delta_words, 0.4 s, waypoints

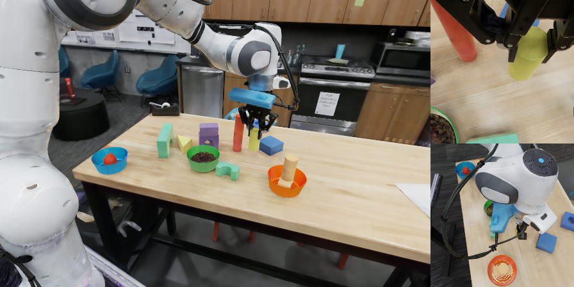R 145 380 720, 0 100 0, 82 0 -57, 32. Camera 505, 1 50 86, 100 -2 0

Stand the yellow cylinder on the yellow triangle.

R left 122 up 69 away 51 ccw 18 close 32
